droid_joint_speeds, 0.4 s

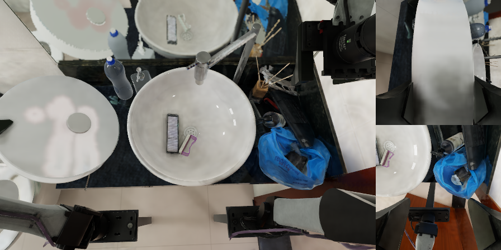R joints -12 87 110 -89 -5 -11, 272 -278 428, 41 1 -91, 1 -100 0, 84. L joints 69 127 83 -52 72 33, 273 505 195, 88 -37 -30, 7 -53 84, 64. Camera 20 0 811, 37 -3 -93, -3 -100 2

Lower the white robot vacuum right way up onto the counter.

[0.00, 0.00, 0.00, 0.00, 0.00, 0.00, 0.03, 0.00, -0.20, -0.47, 0.44, 0.05, -0.23, 0.73]
